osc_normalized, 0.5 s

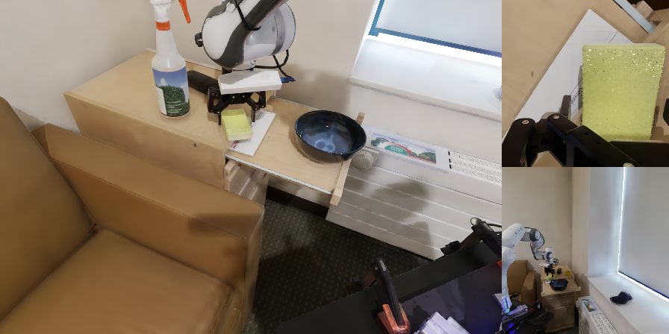R 680 205 15, 0 0 -100, 12 99 0, 90. Camera 72 415 476, 66 -29 -70, -34 -94 6

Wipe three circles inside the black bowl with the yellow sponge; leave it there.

[-0.004, 0.001, -0.030, 0.003, -0.003, 0.005, -0.11]
